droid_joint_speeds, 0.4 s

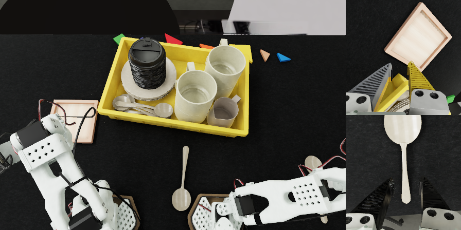R joints 79 37 -39 91 -12, 45 -380 59, 2 -1 -100, -8 -100 1, 22. L joints -38 -39 24 85 7, 146 212 134, 30 19 -93, 74 56 36, 14. Camera -14 -1 559, 42 -3 -91, -1 -100 3

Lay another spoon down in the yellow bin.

[-0.02, 0.06, 0.24, -0.27, -0.01, 0.80, 0.00, 0.00, 0.00, 0.00, 0.00, 0.88]
